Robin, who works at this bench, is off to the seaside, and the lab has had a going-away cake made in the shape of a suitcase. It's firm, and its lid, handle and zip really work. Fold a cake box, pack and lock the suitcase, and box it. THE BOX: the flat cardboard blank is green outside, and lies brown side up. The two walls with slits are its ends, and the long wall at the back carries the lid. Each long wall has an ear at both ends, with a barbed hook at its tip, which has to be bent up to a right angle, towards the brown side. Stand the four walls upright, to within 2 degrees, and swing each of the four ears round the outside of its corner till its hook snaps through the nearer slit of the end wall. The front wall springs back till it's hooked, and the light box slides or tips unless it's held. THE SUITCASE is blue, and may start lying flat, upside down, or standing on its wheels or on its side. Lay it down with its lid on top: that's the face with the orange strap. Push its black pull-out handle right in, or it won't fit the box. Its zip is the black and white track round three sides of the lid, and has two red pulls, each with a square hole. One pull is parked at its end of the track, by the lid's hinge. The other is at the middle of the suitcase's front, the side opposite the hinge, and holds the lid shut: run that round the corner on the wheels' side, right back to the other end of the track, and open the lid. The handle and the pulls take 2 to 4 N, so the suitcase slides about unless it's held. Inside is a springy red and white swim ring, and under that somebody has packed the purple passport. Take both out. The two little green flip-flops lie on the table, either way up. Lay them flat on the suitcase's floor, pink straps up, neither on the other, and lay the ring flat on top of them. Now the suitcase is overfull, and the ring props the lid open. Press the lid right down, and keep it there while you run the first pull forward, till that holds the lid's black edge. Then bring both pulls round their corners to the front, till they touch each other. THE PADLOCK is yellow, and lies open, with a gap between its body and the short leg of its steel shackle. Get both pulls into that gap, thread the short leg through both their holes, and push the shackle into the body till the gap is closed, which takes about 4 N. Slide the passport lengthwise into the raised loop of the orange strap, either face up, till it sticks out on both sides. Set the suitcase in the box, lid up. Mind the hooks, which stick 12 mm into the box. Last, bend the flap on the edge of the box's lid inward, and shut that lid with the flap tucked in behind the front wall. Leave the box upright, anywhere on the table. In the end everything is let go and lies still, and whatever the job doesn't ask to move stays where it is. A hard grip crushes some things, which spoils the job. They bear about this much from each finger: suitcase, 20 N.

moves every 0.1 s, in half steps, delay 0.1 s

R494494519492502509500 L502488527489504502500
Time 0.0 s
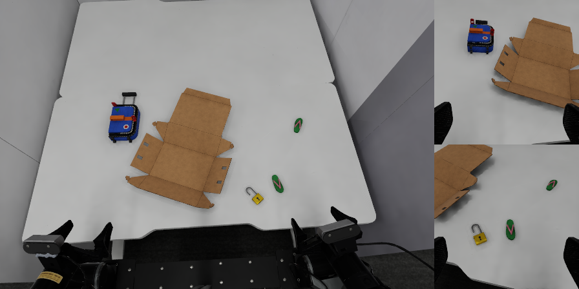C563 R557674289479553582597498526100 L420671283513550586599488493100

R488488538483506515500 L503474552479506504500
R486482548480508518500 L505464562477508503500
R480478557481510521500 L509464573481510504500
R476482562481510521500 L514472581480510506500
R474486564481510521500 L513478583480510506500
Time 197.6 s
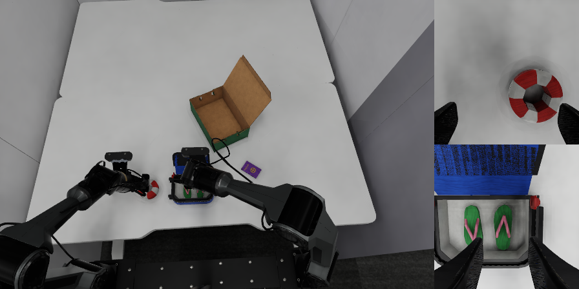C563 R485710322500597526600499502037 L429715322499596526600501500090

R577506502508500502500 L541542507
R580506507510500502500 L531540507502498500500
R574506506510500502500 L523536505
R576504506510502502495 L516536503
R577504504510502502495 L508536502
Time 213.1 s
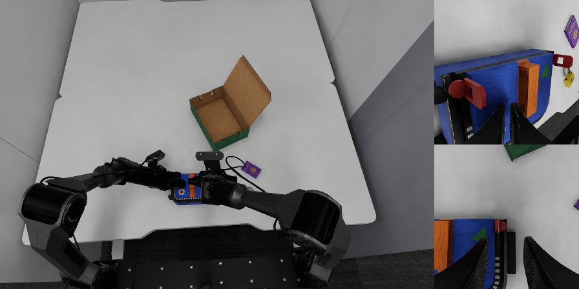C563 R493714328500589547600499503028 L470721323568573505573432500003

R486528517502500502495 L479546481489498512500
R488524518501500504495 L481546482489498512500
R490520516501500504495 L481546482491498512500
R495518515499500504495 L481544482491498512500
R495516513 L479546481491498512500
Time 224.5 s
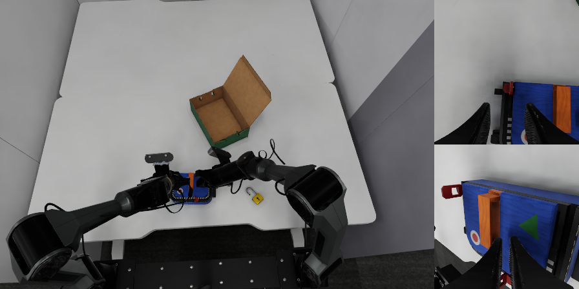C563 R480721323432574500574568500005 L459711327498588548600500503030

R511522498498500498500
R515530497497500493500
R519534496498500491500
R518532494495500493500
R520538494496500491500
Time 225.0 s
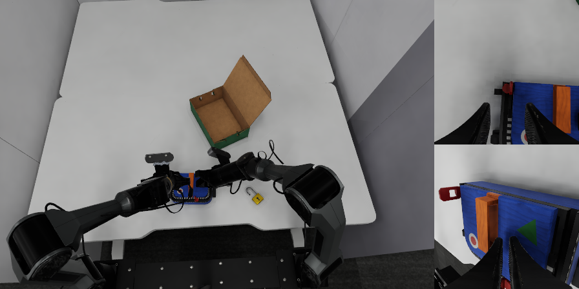C563 R480722323432573501573568501004 L459711327498588548600501503030

R524544493496500489500
R526548493496500489500
R528552492497500487500
R530556492495502485500
R531554490495502485500
R531554490495502485500
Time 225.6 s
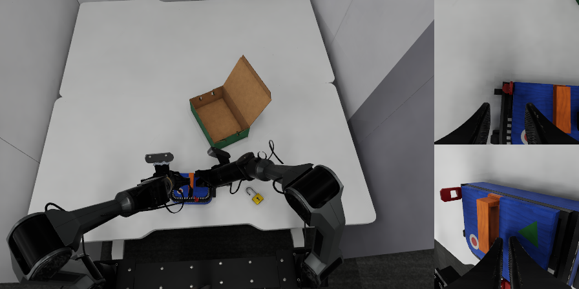C563 R480722324431572501572569501003 L459711327498588548600501503030

R530554492495502485500
R530554492495502485500
R530554492495502485500
R530554492495502485500
R531554490495502485500
R530554492495502485500
R530554492495502485500 L502514509500504500495
R530554492495502485500 L504526517500508500495
R530554492495502485500 L506528522500508500495
R530554492495502485500 L502526521500506500495
R530554492495502485500 L501522516500504500495
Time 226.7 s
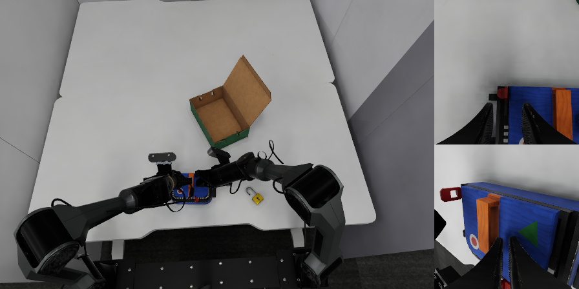C563 R480722324431572501572569501003 L460715328500588547600500500023

R530554492495502485500 L501518516502504500495
R531554490495502485500 L501516515
R530554492495502485500 L499514512
R530554492495502485500 L499514512
R531554490495502485500 L498514512
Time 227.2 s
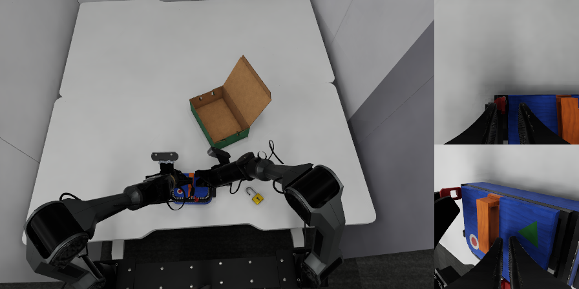C563 R480722324431572501572569501003 L461719331501588548600502496018

R530554492495502485500 L498510510
R531554490495502485500 L498504508500498498495
R531554490495502485500 L499500504500498498495
R530554492495502485500 L499498504500498498495
R531554490495502485500 L499498504500498498495
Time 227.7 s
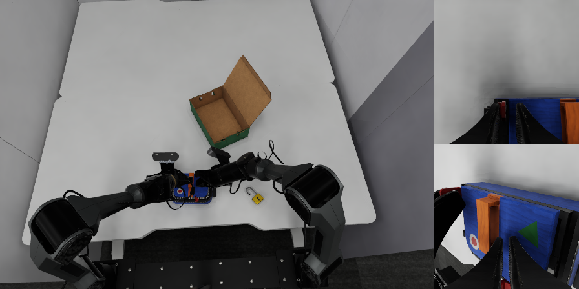C563 R480722324431572501572569501003 L461721332501588548600502496014

R531554490495502485500 L499498504500498498495
R530554492495502485500
R531554490495502485500
R531554490495502485500
R531554490495502485500
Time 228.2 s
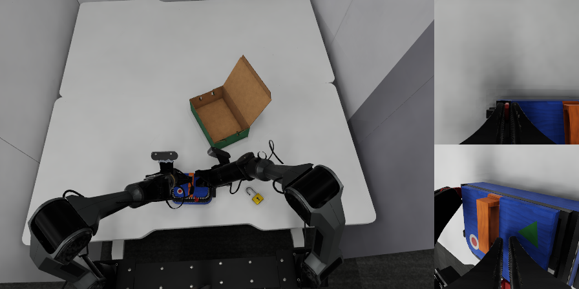C563 R480722324431572501572569501003 L460721332500588548600501497004

R531554490495502485500
R531554490495502485500
R531554490495502485500
R531554490495502485500 L500498500500500500496
R531554490495502485500
R531554490495502485500
R531554490495500485500
R531554490495500485500
R531554490495502485500 L502500500500500500508
R531554490495502485500
R531554490495500485500
R531554490495500485500
R531554490495502485500
R531554490495502485500
R531554490495500485500
R531554490495500485500
R531554490495500485500 L499506485498502502500
R531554490495502485500 L498514471495502503500
R531554490495502485500 L497516456495502503500
R531554490495500485500 L498518444493502505500
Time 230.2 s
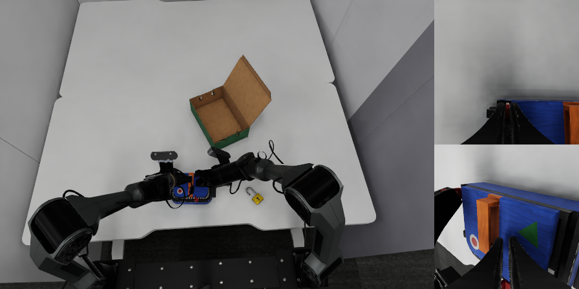C563 R480722324431572501572569501003 L460721332500588547600501498003

R531554490495500485500 L497518436493502503500
R531554490495502485500 L498516432495504503500
R531554490495502485500 L498516430496504501500
R531554490495500485500 L498516430496504501500
R531554490495500485500 L493516435
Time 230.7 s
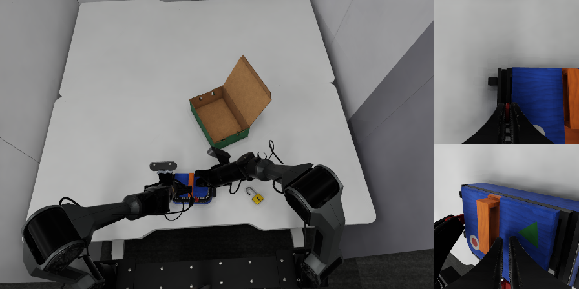C563 R480722324431572501572569501003 L460721324499588547600502499003

R531554490495500485500 L491516439495502503500
R531554490495500485500 L493516445
R531554490495500485500 L498516453
R531554490495502485500 L511514457496506499500
R531554490495502485500 L523512460495510495500
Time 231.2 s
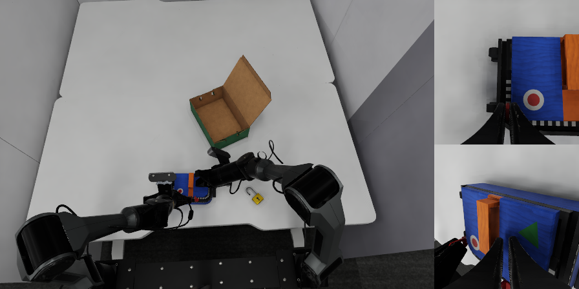C563 R480722324431572501572569501003 L460721315499588547600502499003

R533554491495500485500 L522512466495510495500
R533554491495500485500 L529510469495510493500
R531554490495500485500 L535508471496512491500
R531554490495500485500 L541506472496512491500
R533554491495500485500 L536506477496512491500
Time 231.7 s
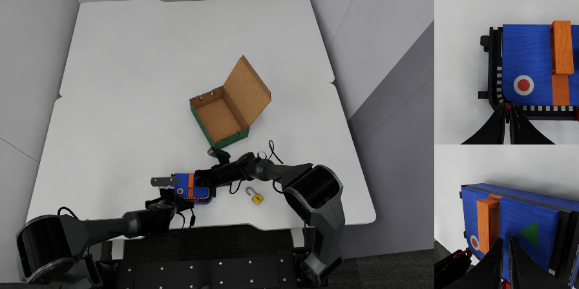C563 R480722324431572501572569501003 L462721312500588547600500498003

R531554490495502485500 L532506482497510493500
R531554490495500485500 L534504485497510493500
R533554491495500485500 L538504486497508495500
R533554491495500485500 L537504489497508495500
R533554491495500485500 L533502491499508496500
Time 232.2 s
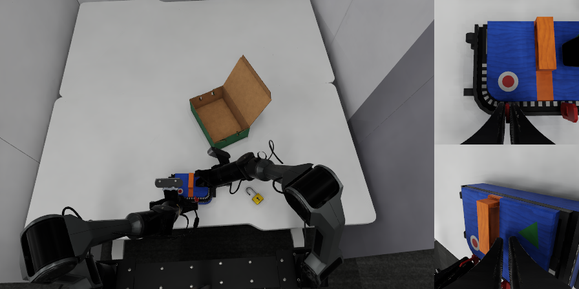C563 R479722324431572501572569501003 L466721311503588547600499497003

R531554490495500485500 L522502490498506498500
R531554490495502485500 L517504489498506498500
R533554491495500485500 L514504491498506498500
R533554491495500485500 L512504490498506498500
R531554490495500485500 L512502490498506498500
R531554490495500485500 L512502490498506498500
R533554491495502485500 L512504490498506498500
R533554491495502485500 L510502490498506498500
R524524495496500489500 L509502494500504500514
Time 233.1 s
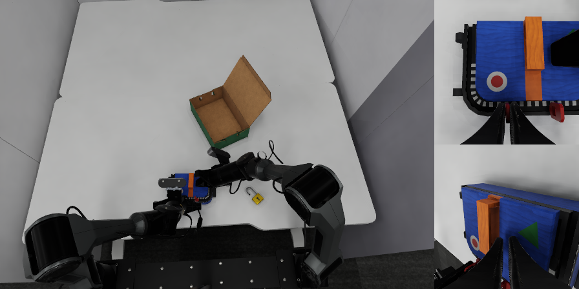C563 R479722324431572501572569501003 L469721311504588547600498496003

R515496497499500496500 L507502497500502502514
R508478500500500500500 L502500502502498502507
R533464497 L489500512501492506500
R556448496 L485498515502490509500
R546454495 L481498514503490507500
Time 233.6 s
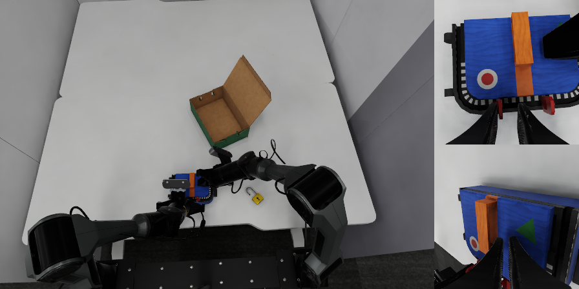C563 R483720324433574502574567499003 L472721310506588547600497493016

R548468475504488493540 L478476499503490507514
R554482456508476483540 L477452485503490507514
R569490445511468476537 L481452486501490506540
R577498445512466472518 L486466491501490506536
R582500450514466470507 L494486501501490506521
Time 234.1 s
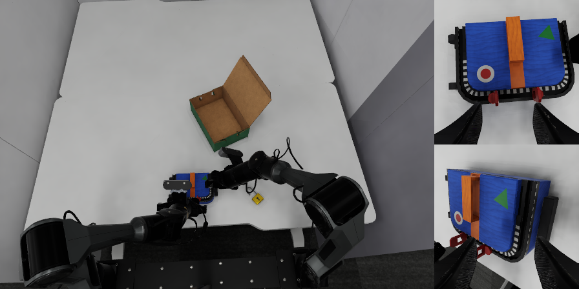C563 R494718320441581500580558512051 L474715307505588547600498493053

R584500452515466468500 L499496506501492506500
R586498459517468469500 L495512513501490506500
R589498464517468467500 L488526518500490508500
R590498470517470467500 L482538525500490508500
R591496476519472467500 L483542533501492504500
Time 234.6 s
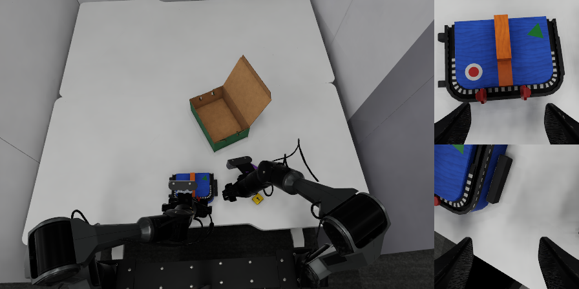C563 R510719313461592500586536537055 L477716307504588547600499493065

R565496481511480476500 L481530531502492502500
R560496486511484478500 L479516524503492505500
R557494490510484480500 L474506517503492505500
R560494488512484480500 L472504515503490507500
R545496489507488485500 L473504513501492506500
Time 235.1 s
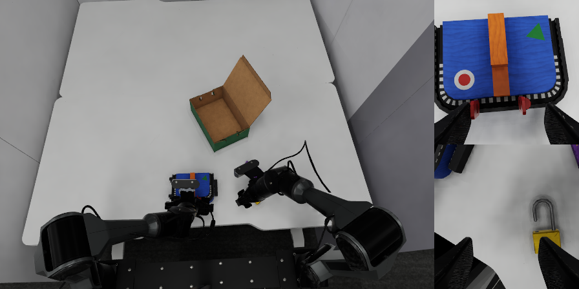C563 R523719311476597507583517553055 L478721310505588547600498493065

R540496492507492487500 L473504513501492506500
R538496494507494487500 L476504509501492506500
R538494494507494487500 L480502506501494506500
R534494493506494489500 L485502503
R532494495504494491500 L492502500
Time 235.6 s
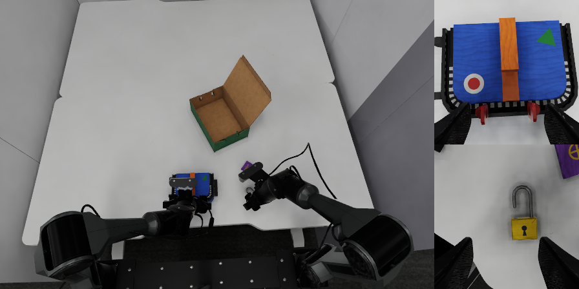C563 R529719311484598511580507559055 L476721311502588547600500496065

R530496494504494491500
R530496494506494491500
R528496494504496491500
R521496496503498495500 L500500500500500500495
R515494497 L500500500500500500495
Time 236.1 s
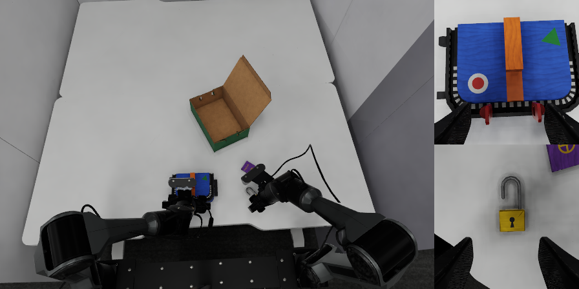C563 R533719310488598513578501563055 L475721311501588547600501497064

R511494496 L500500500500500500494
R511494496 L500500500500500500494
R511494496 L500500500500500500494
R511494496 L500500500500500500494
R509498496 L500500500500500500494
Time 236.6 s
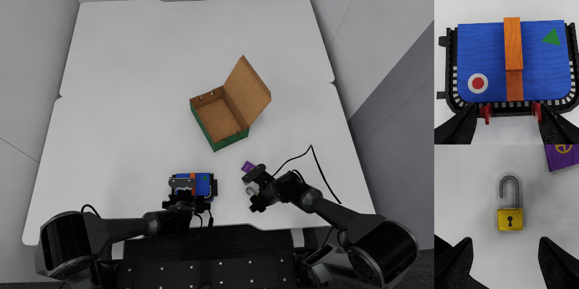C563 R533719311488598514578500563055 L475721311501588547600501497054

R507500495 L500500500500500500494
R505500497 L500500500500500500494
L500500500500500500494
L500500500500500500494
L500500500500500500494
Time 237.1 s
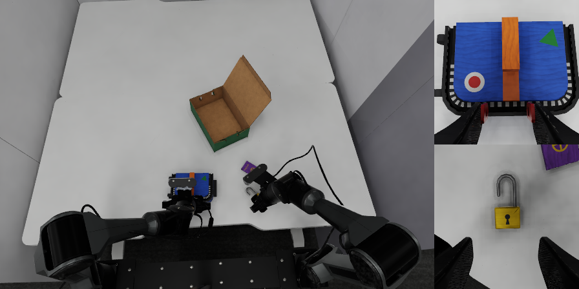C563 R534719310489598515578500563055 L475721311501588547600501497043

L500500500500500500494
L500500500500500500494
L500500500500500500494
L500500500500500500494
L500500500500500500494
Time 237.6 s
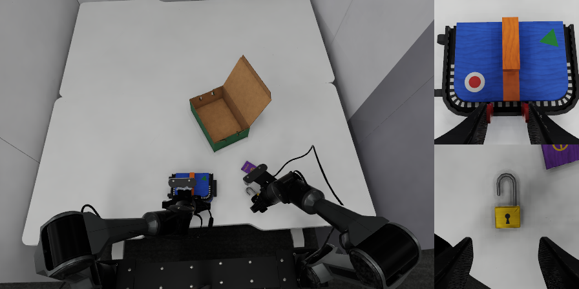C563 R534719310489598515578500563055 L475721311501588547600501497035

L500500500500500498494
L500500500500500498494
L502500500500500500494
L502500500500502500494
L502500500500502500494
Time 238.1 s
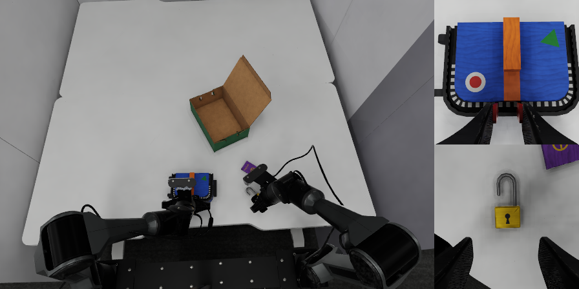C563 R534719310489598515578500563055 L475721311501588548600501497025

L502500498500502500494
L502500498500500498494
L502500500500500500494
L502500500500500500494
L502500500500502500495
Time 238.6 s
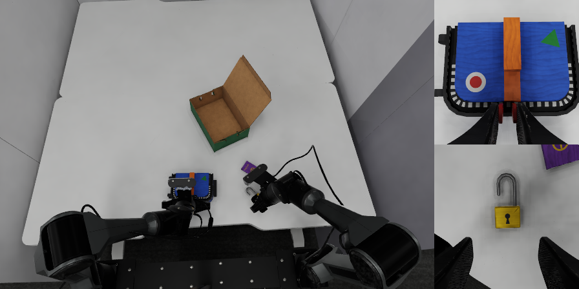C563 R534719310489598515578500563055 L475721311501588548600501497014

L502500500500500500495
hold
hold
hold
hold
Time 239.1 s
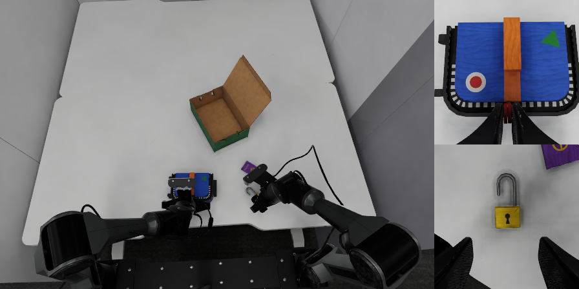C563 R534719310489598515578500563055 L475721311501588548600501497007

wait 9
R499530504 L500500500500500498519
R496558507 L500500500500500498519
R496560507 L500498500500500498509
R496564507
R498566508
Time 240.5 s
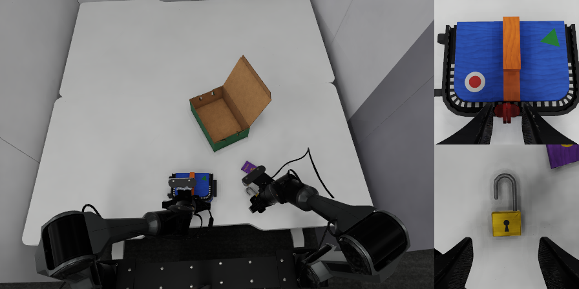C563 R534725311489598514578500562055 L475721311501588548600501497025

R499558506 L499472485
R497544503 L498446471
R498526500 L496452472
R501516496500498500495 L467466481488502508540
R502512492498498500495 L443474490479504512540
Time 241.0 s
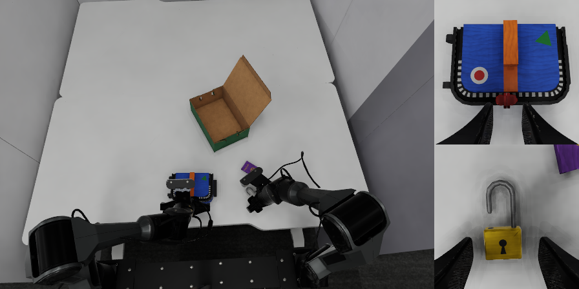C563 R533733313489598515578499562054 L475715309502588548600500496032

R504512493498498500490 L421482496471508510540
R504510493498500500490 L411492495468510507525
R504510493498500500490 L420500491470510506511
R501508494498500500490 L424502490470516498500
R501504496500500500490 L425502488471518490500
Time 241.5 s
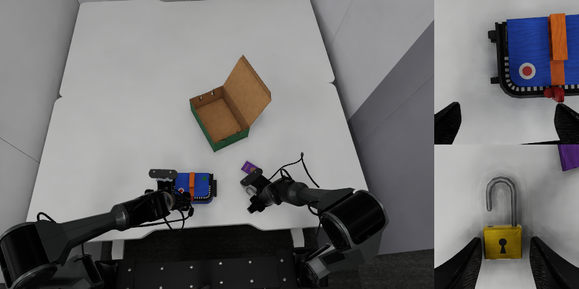C563 R534734313489598514577499563040 L461712309499594533600504492084

R500502498500500500493 L441502488476518489500
L453500492486518481500
L462498498495518474500
L465496503500518473500
R498502500500500500506 L481496502500512482500
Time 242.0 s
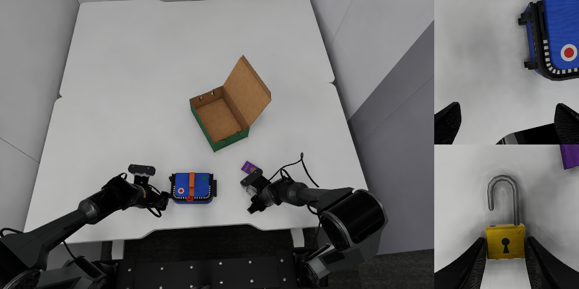C563 R534734313489598514577499563033 L445713308511598518598493481084

R498500500 L489492504505510485500
R498500500 L491490506509506486500
R500500500 L488488508509506486500
R500502500 L490490508509506488500
L492490509508506490500
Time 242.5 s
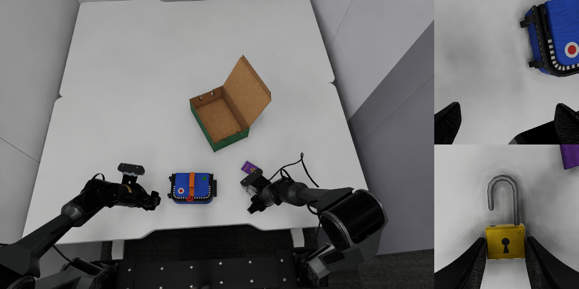C563 R534734313489598514577499563032 L441712309520596520596485475084

L492490507508504490500
L492490507508504490500
L497492505508502491500
L501494504506502493500
L503494503503500495500
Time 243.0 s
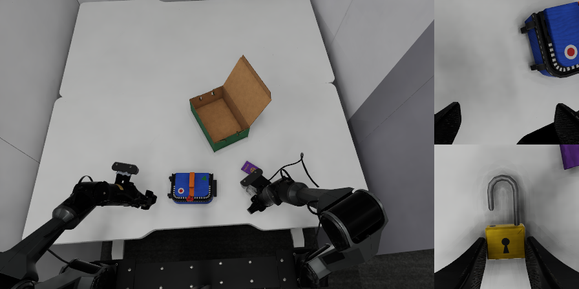C563 R534734313489598514577499563032 L439711311526594523594481471084

L504496501
L504496501
L504496501
L504496501
hold
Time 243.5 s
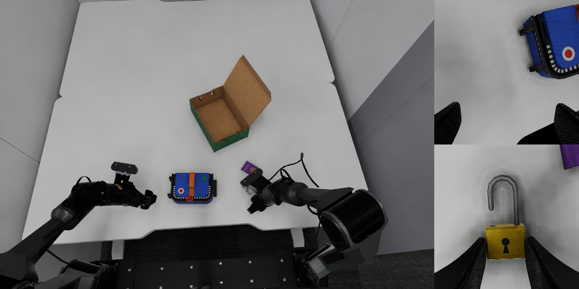C563 R534734313489598514577499563032 L439710311528593524593480471084

hold
hold
hold
R500470498
R500440498
R500414498
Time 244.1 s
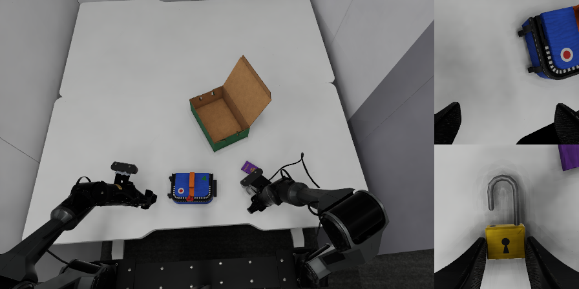C563 R534734313489598515577499563032 L439710311528593524593479471084

R500402500
R487406505500494500500
R473416511500488500500
R449436518500476500500
R431452524500466500500
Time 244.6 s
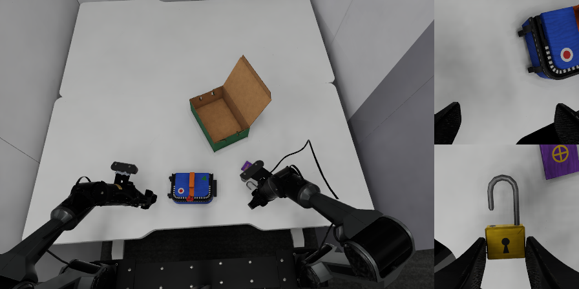C563 R532717313489599513575500566032 L439710311528593524593479471084

R441468518500468500500
R436478513498466498500
R428480511498464498500
R435482509500468500500
R431482506500468500500
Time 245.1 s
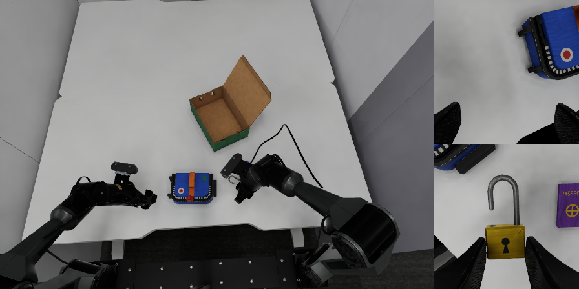C563 R518712318486598511558499582032 L439710311528593524593479471084

R426482503498464500500
R434482502498468500500
R431482498498466500500
R424484492500464500500
R432484492500468500500
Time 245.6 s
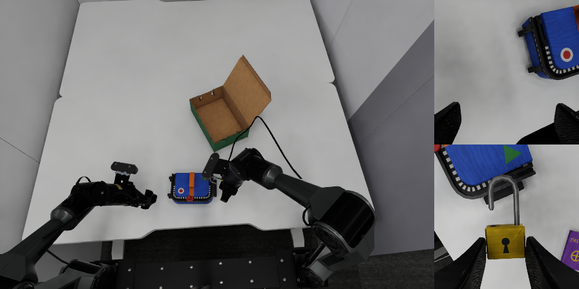C563 R506711319484598508540499591032 L439710311528593524593479471084

R429484487500468500500
R426486484498466500500
R432486483498468500500
R441488481498470500500
R448490483500474502500
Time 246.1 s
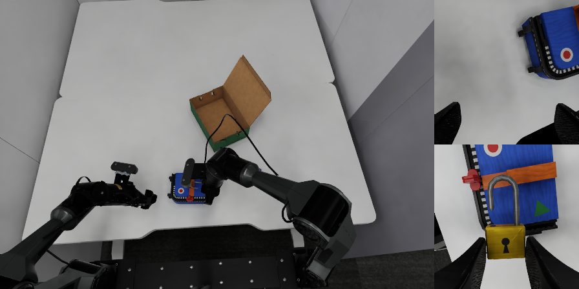C563 R490711317483598504516499599032 L439710311528593524593479471084

R453490482500476502500
R461490483500480502500
R470488487500484500500
R481494492498490500500
R491500496
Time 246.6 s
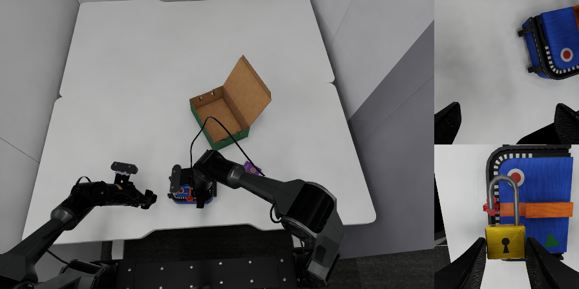C563 R482712315482598502503499600032 L439710311528593524593479471084

R495504497
R495504497
R495506497
R495508497
R495504497
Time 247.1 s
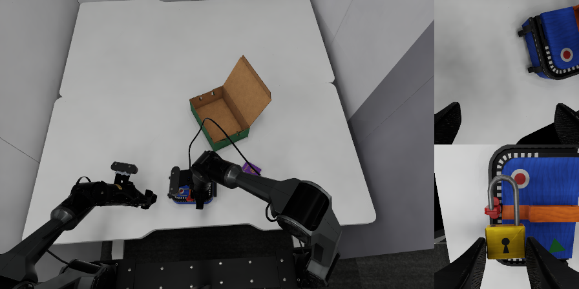C563 R482714314483599500502500600032 L439710311528593524593479471084

R495498497
R495494497
R495492497
R495492497
R495492497
R497492497
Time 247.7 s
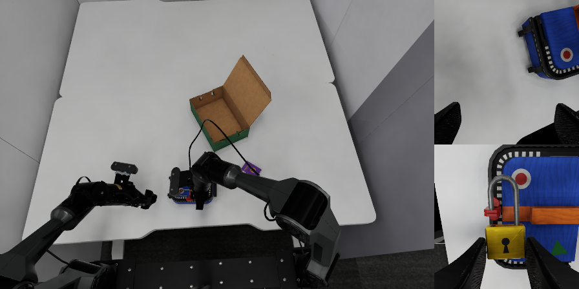C563 R482715314483599500502500600032 L439710311528593524593479471084

R496494499
R498494502
R498494502
R498494502
R500494502
R500494502
R500496500
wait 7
R500504500
R502508500
R502510498
R504514499500498500500
R504524499
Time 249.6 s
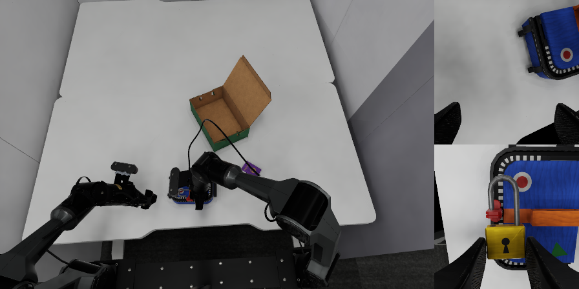C563 R481715314483598500501500600032 L439710311528593524593479471084

R502530500
R502528500
R504530501
R504534501
R504536499
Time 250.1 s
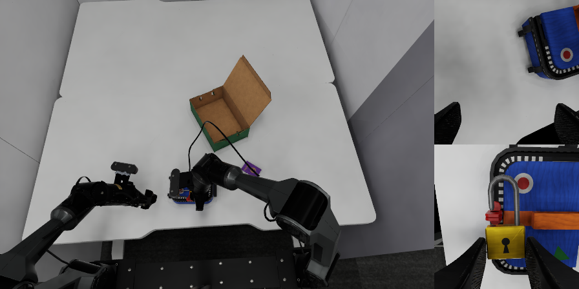C563 R481716314481598501500499600032 L439710311528593524593479471084

R506532499
R506532499
R506534501
R506530501
R506526499
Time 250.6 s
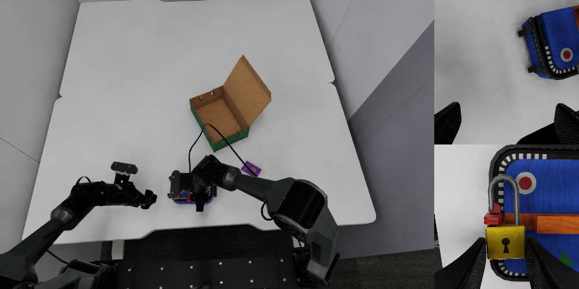C563 R481719314481598501500499600032 L439710311528593524593479471084

R506522499
R506520499
R504520499
R506520499
R504516499
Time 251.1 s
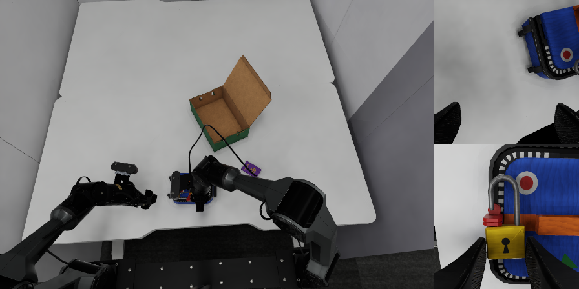C563 R481721314482598501500499600032 L439710311528593524593479471084

R502510500
R502504500
hold
hold
hold
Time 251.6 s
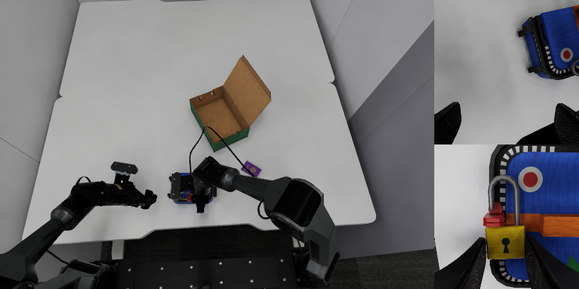C563 R482723313482598500500500600032 L439710311528593524593479471084

hold
R502500502
R502502502
R505502503
R510502502
R512500501
R516500501
R520500502
R522500501
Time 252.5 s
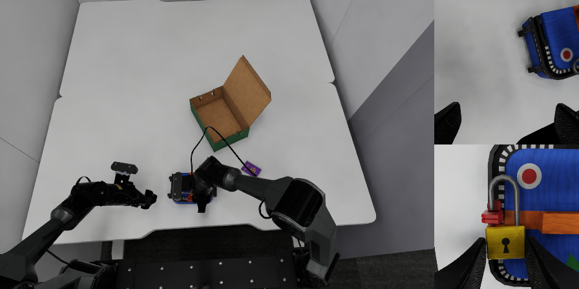C563 R482723314481598500500500600032 L439710311528593524593479471084

R520500500
R521500498
R516500499
R513500499
R509500498
